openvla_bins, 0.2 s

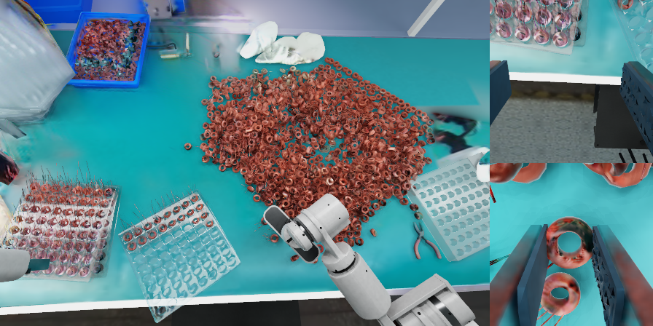R 127 219 741, 8 26 96, 69 68 -24, 22. L -425 198 444, -7 37 92, 99 -5 9, 61. Camera 792, 5 -37 -93

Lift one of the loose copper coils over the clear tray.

127 125 120 128 128 128 42 128 128 128 128 128 128 163
